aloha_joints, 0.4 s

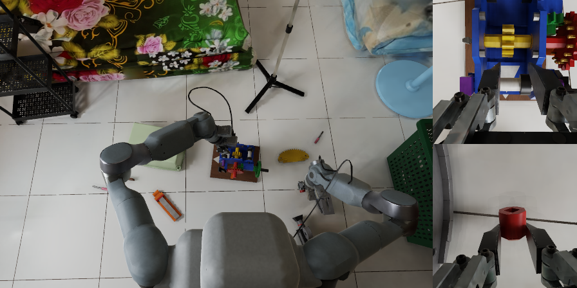R joints -12 30 -74 81 -81 38 -18, 320 -393 39, -2 0 -100, -19 98 0, 26. L joints -6 -61 67 -78 -29 30 48, 470 -15 215, -5 -39 -92, -99 10 2, 28. Camera 59 51 1515, 32 0 -95, 0 -100 0
[-0.113, -1.069, 1.170, -1.354, -0.502, 0.529, 0.832, 0.28, -0.205, 0.523, -1.286, 1.412, -1.420, 0.665, -0.313, 0.25]

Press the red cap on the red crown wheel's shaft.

[-0.116, -0.936, 1.222, -1.656, -0.855, 0.746, 0.385, 0.41, -0.005, 0.638, -1.317, 1.327, -1.212, 0.803, -0.345, 0.12]
